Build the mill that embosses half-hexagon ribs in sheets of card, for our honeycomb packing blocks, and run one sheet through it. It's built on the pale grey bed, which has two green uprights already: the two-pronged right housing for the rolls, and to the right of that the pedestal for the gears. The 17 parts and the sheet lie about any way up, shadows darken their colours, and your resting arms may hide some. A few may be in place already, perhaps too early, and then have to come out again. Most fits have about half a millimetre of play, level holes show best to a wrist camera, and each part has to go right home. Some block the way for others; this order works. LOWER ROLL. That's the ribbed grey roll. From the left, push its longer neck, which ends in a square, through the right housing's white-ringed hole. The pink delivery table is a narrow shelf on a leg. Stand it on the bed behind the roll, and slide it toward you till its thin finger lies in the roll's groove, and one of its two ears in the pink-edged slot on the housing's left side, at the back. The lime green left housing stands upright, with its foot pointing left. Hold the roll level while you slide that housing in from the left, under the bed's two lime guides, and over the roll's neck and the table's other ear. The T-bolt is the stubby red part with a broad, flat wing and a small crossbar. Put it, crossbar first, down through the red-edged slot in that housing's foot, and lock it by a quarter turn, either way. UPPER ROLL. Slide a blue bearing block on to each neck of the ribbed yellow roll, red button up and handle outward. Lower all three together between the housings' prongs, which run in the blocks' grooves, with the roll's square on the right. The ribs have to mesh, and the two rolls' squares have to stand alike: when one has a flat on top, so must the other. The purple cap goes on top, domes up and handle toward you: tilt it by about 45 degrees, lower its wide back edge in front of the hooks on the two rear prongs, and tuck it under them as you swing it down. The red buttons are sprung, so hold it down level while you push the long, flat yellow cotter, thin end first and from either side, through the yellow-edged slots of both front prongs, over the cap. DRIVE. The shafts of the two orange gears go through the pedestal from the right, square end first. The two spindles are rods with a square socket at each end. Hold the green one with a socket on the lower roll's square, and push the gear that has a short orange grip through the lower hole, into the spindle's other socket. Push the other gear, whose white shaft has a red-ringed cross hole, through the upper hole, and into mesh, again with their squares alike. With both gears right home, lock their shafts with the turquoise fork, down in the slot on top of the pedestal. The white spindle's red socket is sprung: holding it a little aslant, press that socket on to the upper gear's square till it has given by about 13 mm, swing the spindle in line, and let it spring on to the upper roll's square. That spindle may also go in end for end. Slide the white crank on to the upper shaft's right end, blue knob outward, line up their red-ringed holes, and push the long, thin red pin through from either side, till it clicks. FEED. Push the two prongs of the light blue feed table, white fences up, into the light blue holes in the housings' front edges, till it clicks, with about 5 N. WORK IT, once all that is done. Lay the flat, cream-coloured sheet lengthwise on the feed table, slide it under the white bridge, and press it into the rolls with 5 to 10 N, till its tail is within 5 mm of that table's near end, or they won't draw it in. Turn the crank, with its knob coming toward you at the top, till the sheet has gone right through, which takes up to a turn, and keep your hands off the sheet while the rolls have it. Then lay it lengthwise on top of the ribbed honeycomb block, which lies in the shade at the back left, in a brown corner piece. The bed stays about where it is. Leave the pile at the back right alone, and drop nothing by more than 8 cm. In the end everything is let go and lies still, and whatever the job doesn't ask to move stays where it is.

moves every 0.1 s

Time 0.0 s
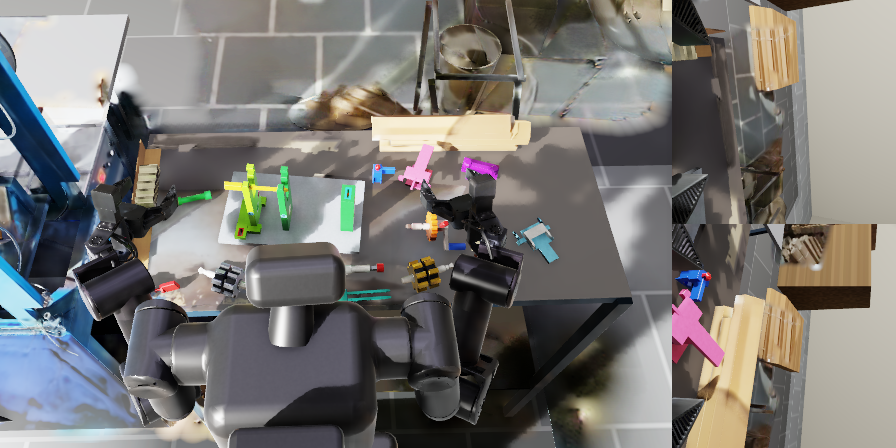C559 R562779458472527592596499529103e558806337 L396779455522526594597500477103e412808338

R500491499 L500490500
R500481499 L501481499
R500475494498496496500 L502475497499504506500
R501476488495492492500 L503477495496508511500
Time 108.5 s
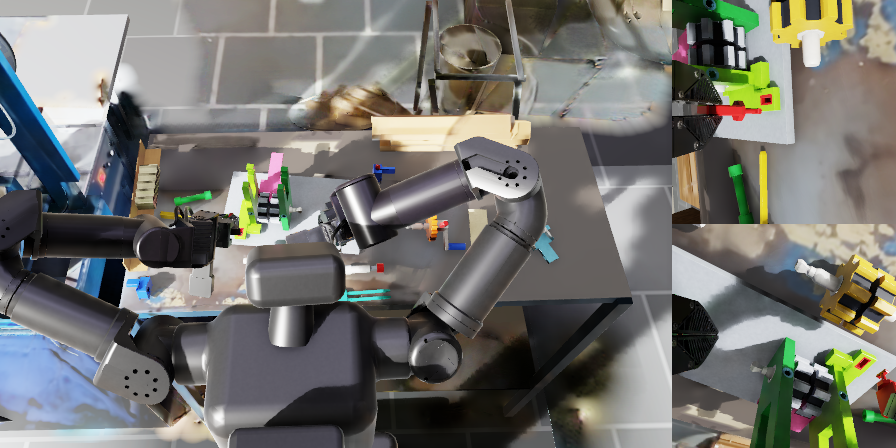C559 R493795432476582552466443575000e573696390 L437795436507574567401496514010e363706365

L509504506503496497491
L509506505502497497491
L507505503502498498491e502509511
L504503501
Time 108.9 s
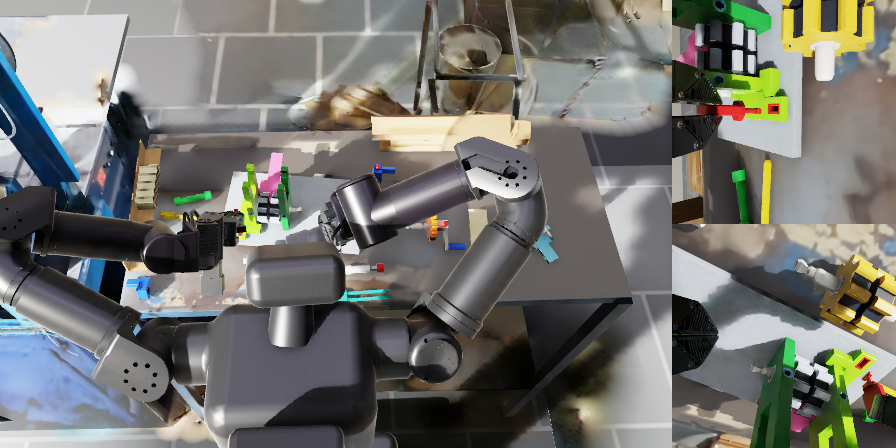C559 R493795432476582552466443575000e573696390 L440796438506571570400499509010e364709369

L503506499
L501506500
L500508500
L500508500
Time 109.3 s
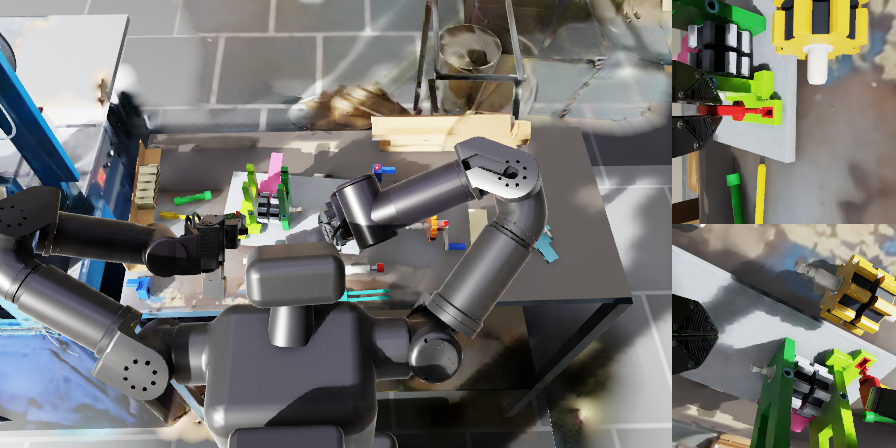C559 R493795432476582552466443575000e573696390 L441799438507571571400500509010e364710371

L500505500
L500502500
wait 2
L499500500
L498500499
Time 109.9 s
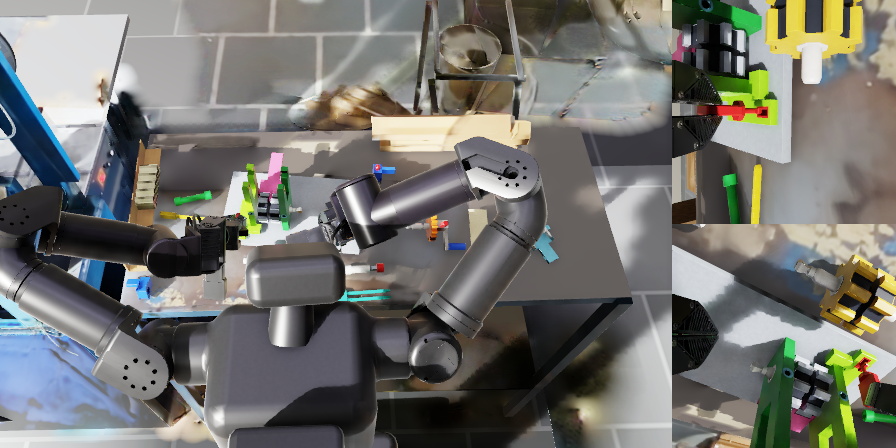C559 R493795432476582552466443575000e573696390 L440800438506571570400500509010e365711372

L498502499
L499503500
L500504500
L500505500
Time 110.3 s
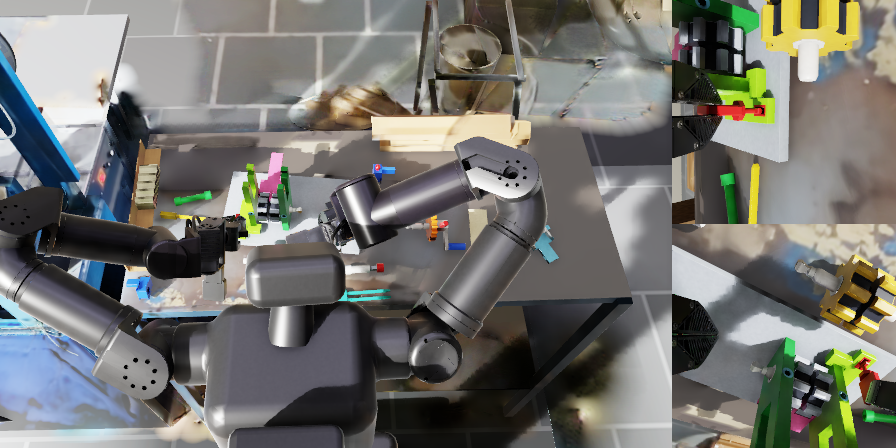C559 R493795432476582552466443575000e573696390 L440801438506571570400500509010e365711372

L500505500
L500505499e498507500
L500506500e498508501
L500507500
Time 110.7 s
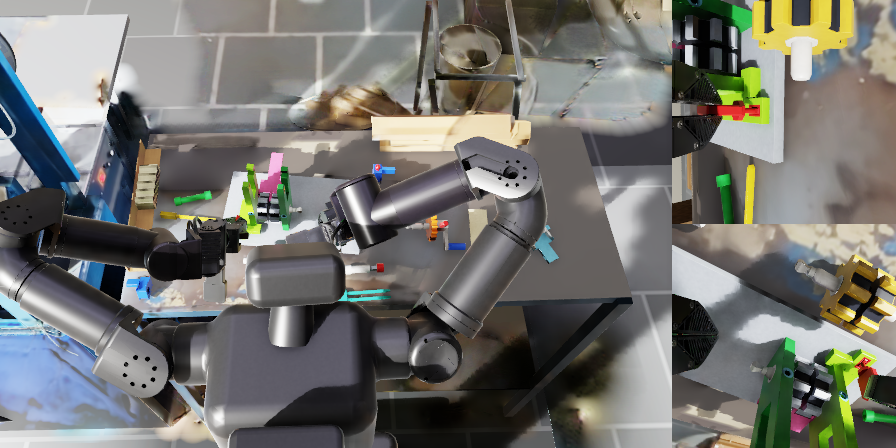C559 R493795432476582552466443575000e573696390 L440803438506571570400500509010e364713373

L500508500
L500508500
L500507499
L500507499
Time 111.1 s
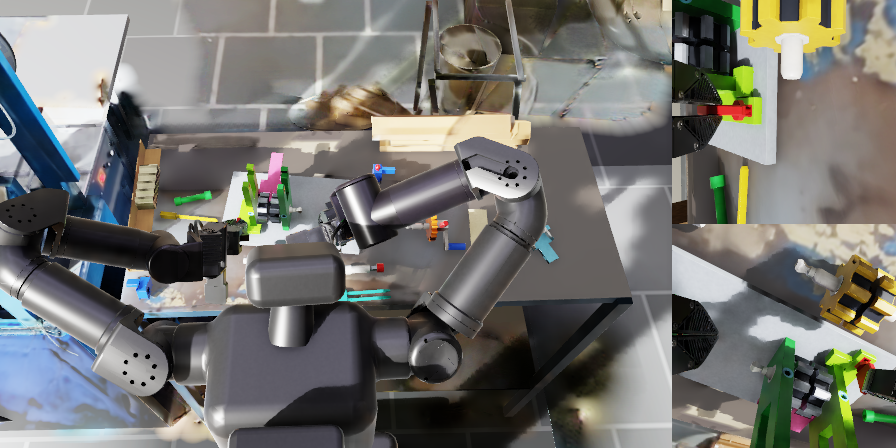C559 R493795432476582552466443575000e573696390 L440805438506571571400500509010e365715374

L500506500
L500506500
L500504500
L500502499
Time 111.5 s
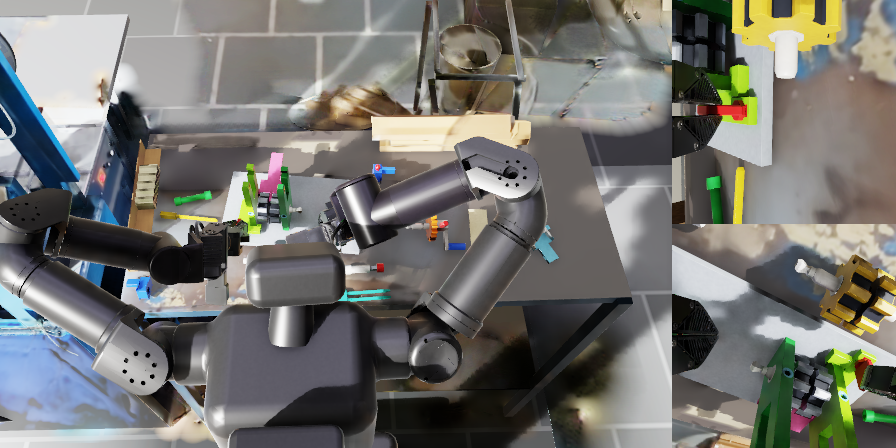C559 R493795432476582552466443575000e573696390 L440806438506570571400500509010e365715374

L500502499
L500502499
L500502499
L500502499
L499501499
L499501498
L499501498500505500490
L499501499500509500490
L498500499500509499490
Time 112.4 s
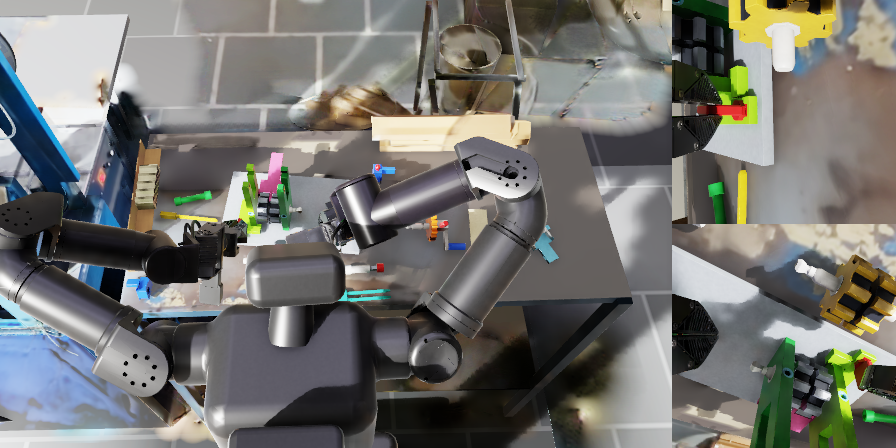C559 R493795432476582552466443575000e573696390 L440807439512570570402500517010e363715371

L498500499500509500490
L498500499500512500490
L498500499499515500490
L498500499499515500490
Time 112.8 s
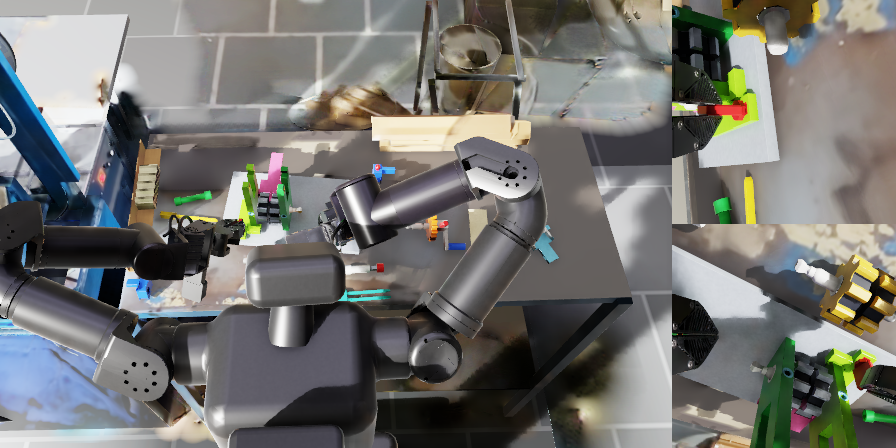C559 R493795432476582552466443575000e573696390 L440807439525570567407500536010e359715364

L498500499500515500490e487512478
L497500500500515500490e488516479
L497500500499515499490
L497500500499515500490
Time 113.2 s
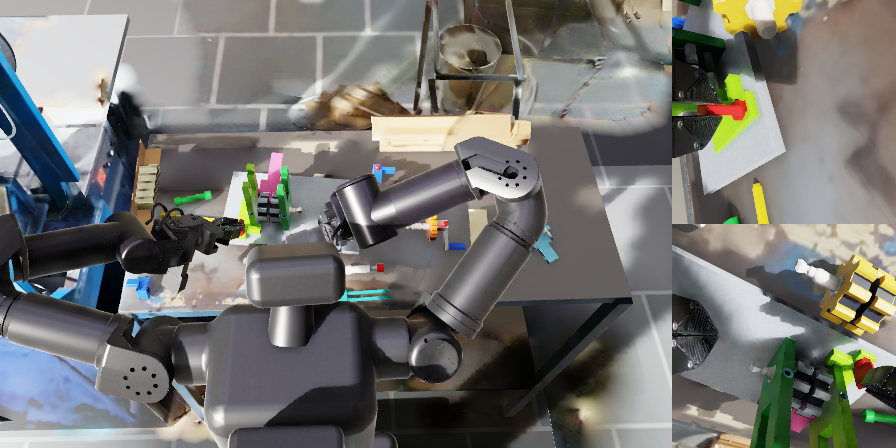C559 R493795432476582552466443575000e573696390 L440807438540570559418500557010e355718357

L497500500500515500490
L498500501500515500490e496508493
L497500501500515500490e497508496
L498501502500515500490
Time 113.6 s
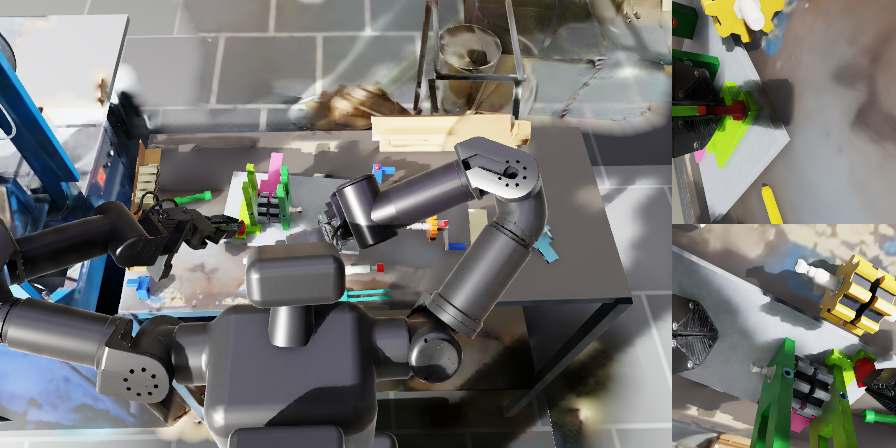C559 R493795432476582552466443575000e573696390 L440807438553570548433500574010e354720355

L498501502500515500490
L498501502500515501490
L498501501500515501490
L498501501500516501490e503500508
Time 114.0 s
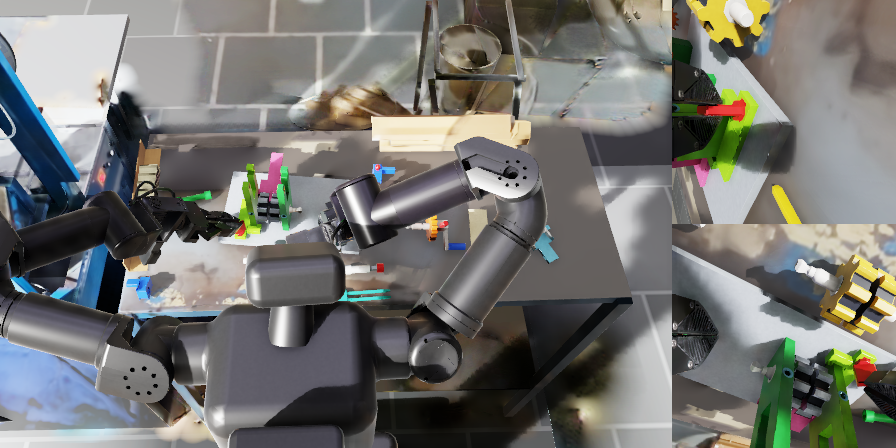C559 R493795432476582552466443575000e573696390 L440806438562570534452500588010e356718358

L498501502500516500490e504501510
L498501503500515500490
L498501503500515501490
L499501503500515501490
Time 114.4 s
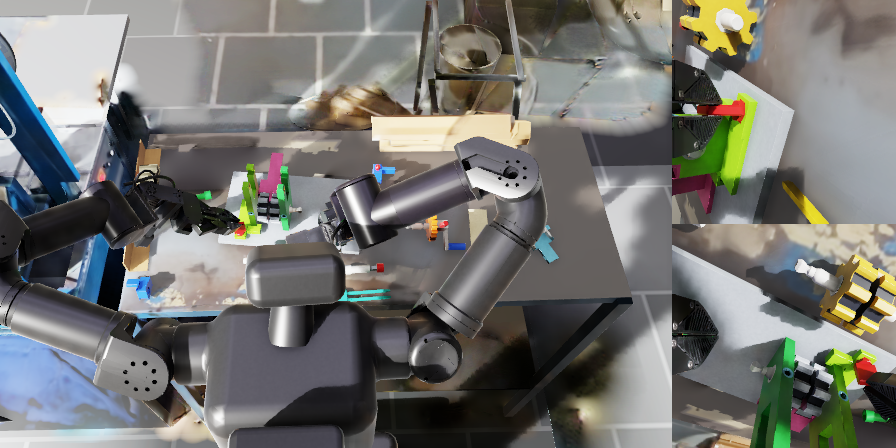C559 R493795432476582552466443575000e573696390 L440806438569570519473500596010e358717363

L499501503500516500490
L498501503501516500490
L498502503501515501490
L499502503500512501490
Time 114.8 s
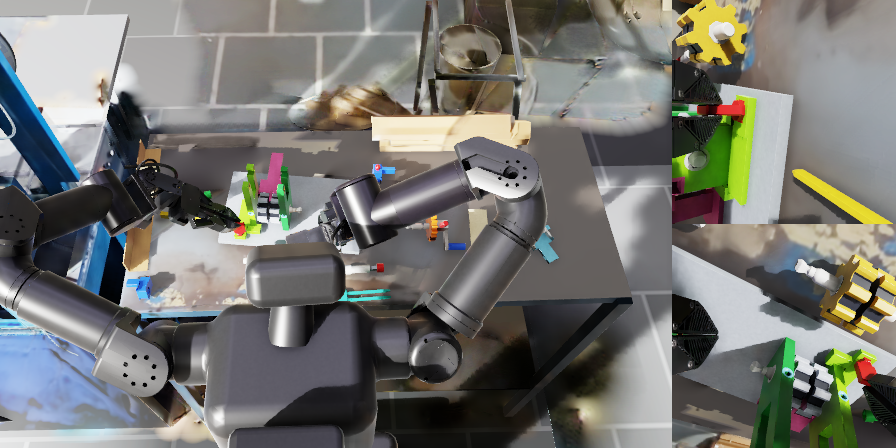C559 R493795432476582552466443575000e573696390 L440806439572570503496500600010e362717370

L499502503500510501490
L499501503501510501490
L499501503501510501490
L499501502500506501490
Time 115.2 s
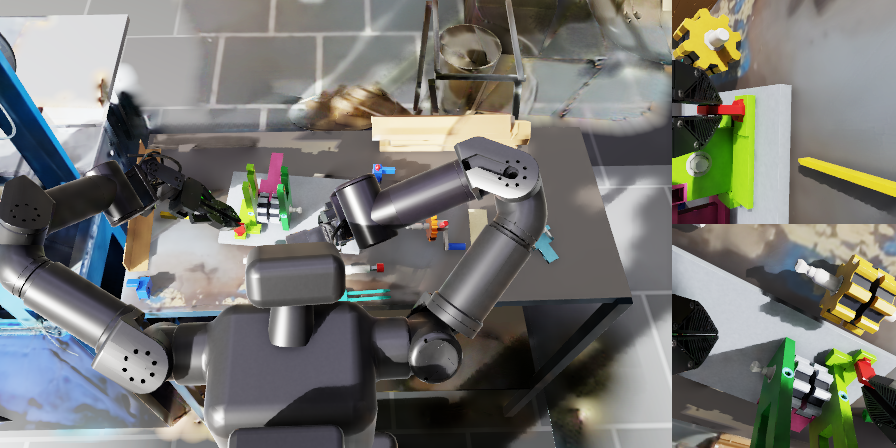C559 R493795432476582552466443575000e573696390 L440807439571570493509500600010e365717375

L498501502
L498501502
L499501502
L499501501
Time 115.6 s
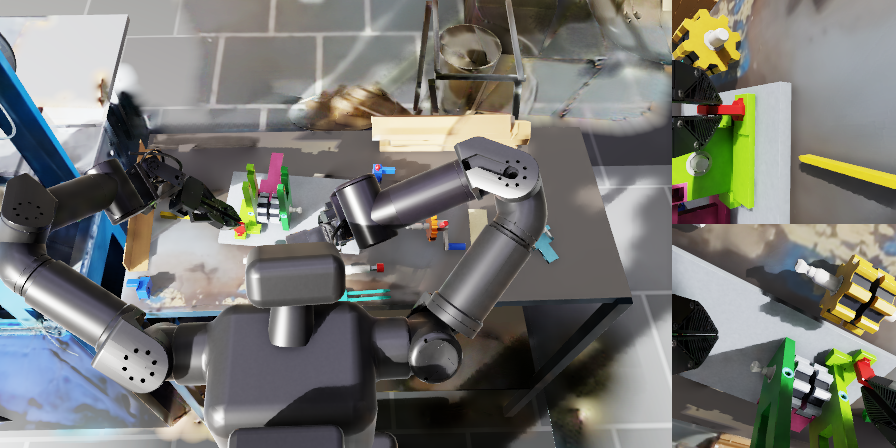C559 R493795432476582552466443575000e573696390 L440807439571570492510500599010e366717376

L498501501e497503497
L498501501
hold
hold
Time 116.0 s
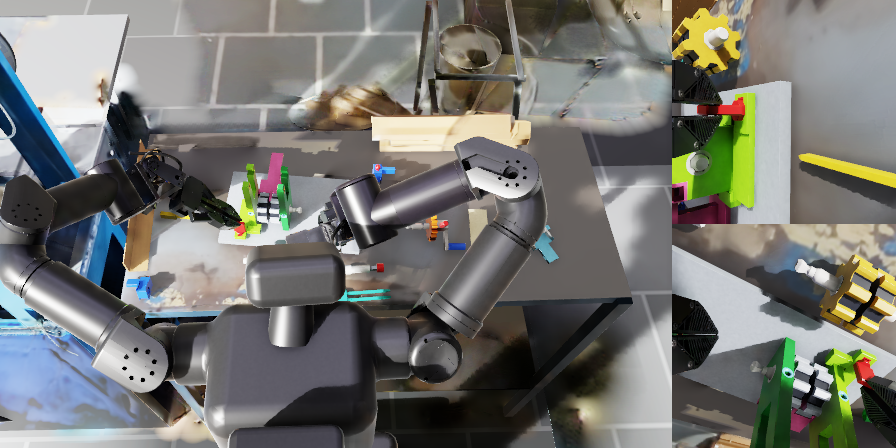C559 R493795432476582552466443575000e573696390 L440807439571570493510500599010e365718376

hold
L500500501
hold
L500500501500500500521
L500500501500500500521
L501499500500501500518
L503498499500501499507
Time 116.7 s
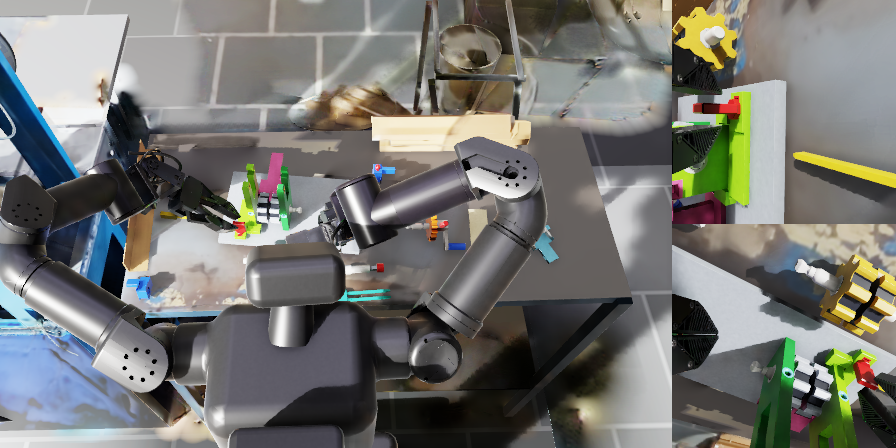C559 R493795432476582552466443575000e573696390 L439807440570571493510500600028e365718376

L504498499
L503498500
L502498500
hold
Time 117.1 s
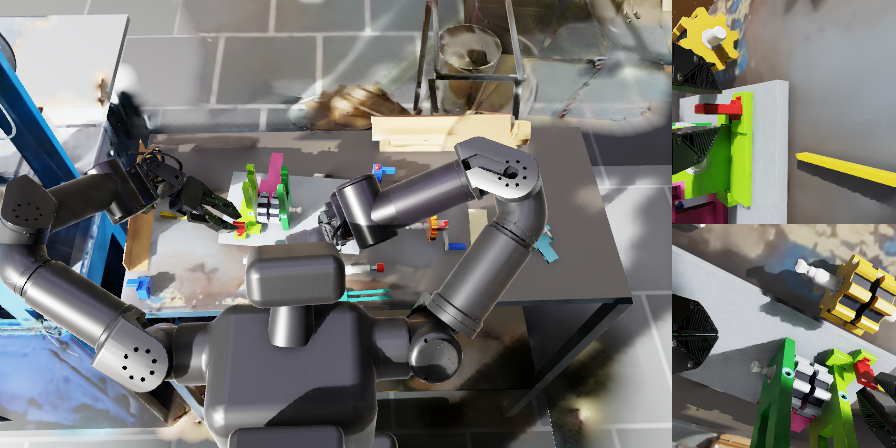C559 R493795432476582552466443575000e573696390 L439807440571570492510500599029e365718376

hold
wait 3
L500500499500500500488
L500500498500500500488
L500500498500500500481
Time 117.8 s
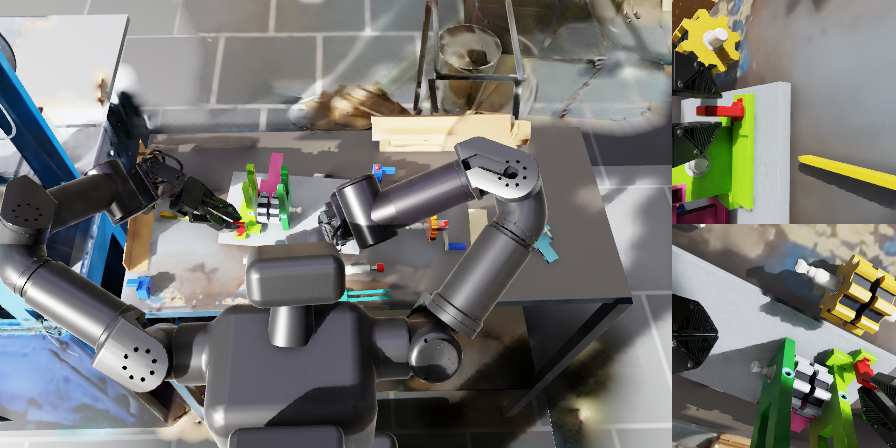C559 R493795432476582552466443575000e573696390 L440807439571570492511500599019e365718376

L499499500500500500487
L498500501500500500492
L498500501
hold
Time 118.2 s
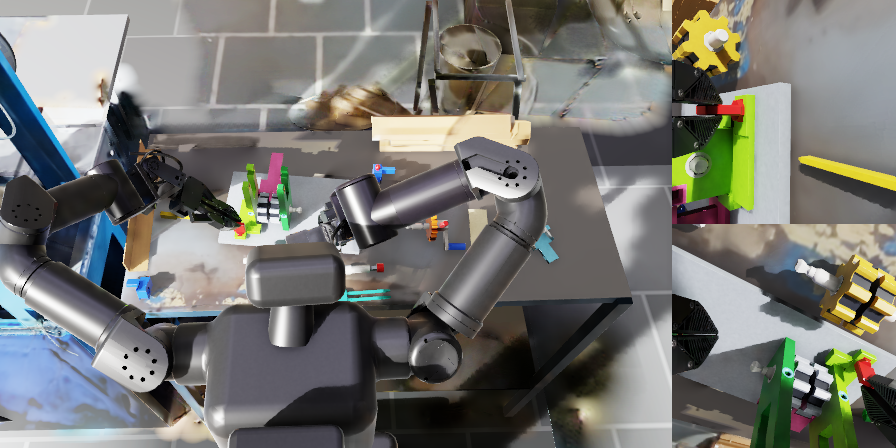C559 R493795432476582552466443575000e573696390 L440807439571570492511501599010e365718376

hold
L499500500501499500520
L499500500501499500520
L501499500500500500516
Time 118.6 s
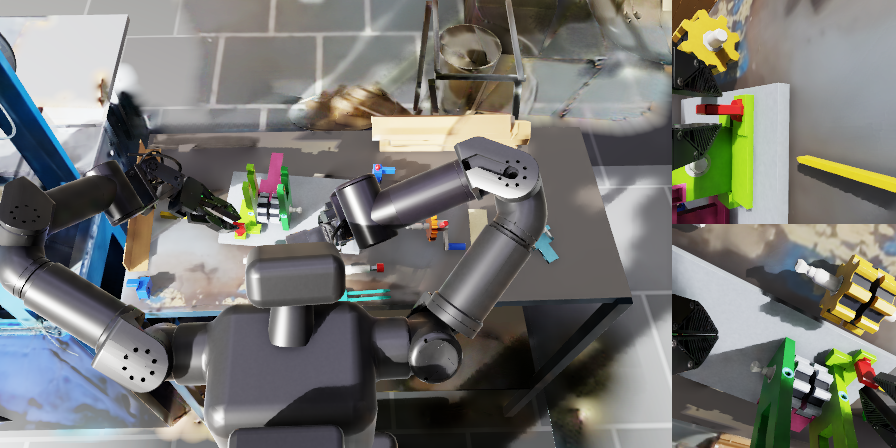C559 R493795432476582552466443575000e573696390 L439807439571570493510500599026e365718375

L501500500500500500506
hold
hold
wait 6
L493493501
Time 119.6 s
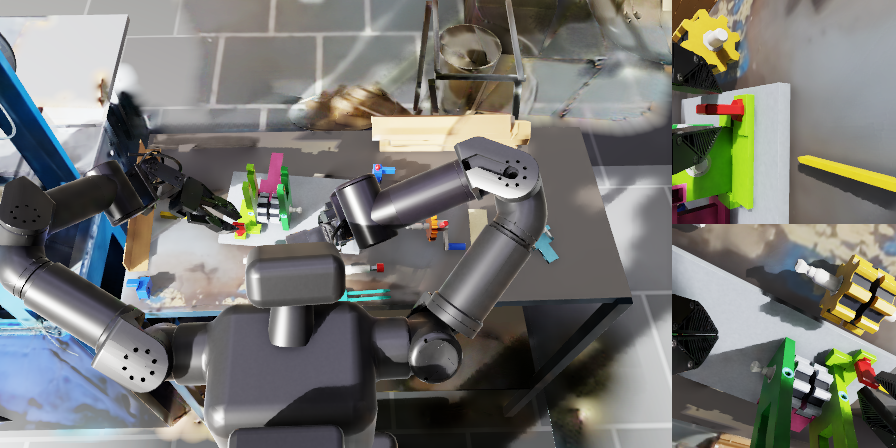C559 R493795432476582552466443575000e573696390 L439806439571570493510500599029e364718375

L487487502
L476484499499500504500
L468485495499500507500
L472485495500500506500
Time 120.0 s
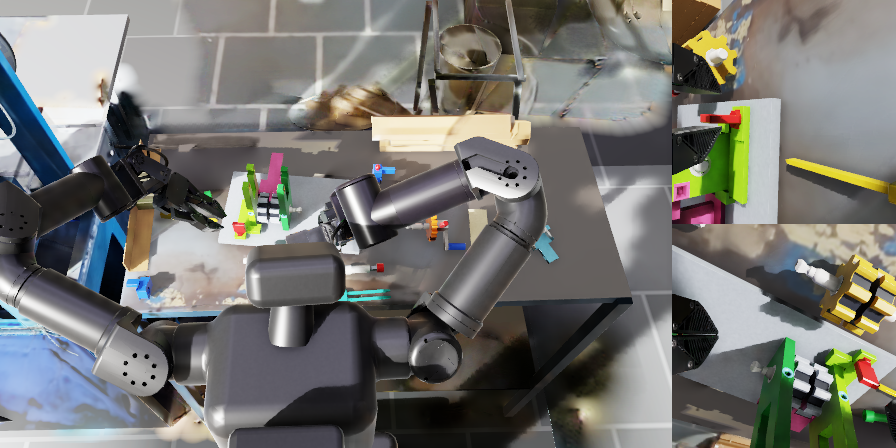C559 R493795432476582552466443575000e573696390 L430802437567574491510503599029e362716370

L472490491498500509500
L469496486497501513500
L473496488498501511500
L474496487498500511505
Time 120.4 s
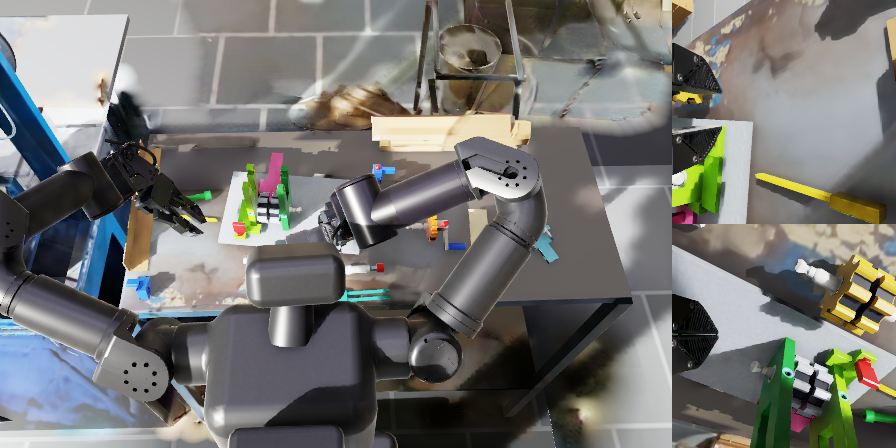C559 R493795432476582552466443575000e573696390 L418801432554583487510509599030e360712365

L470499483497500513505
L474498485497501511500e496497488
L474499486497501511505e496499489
L471500484497501513500
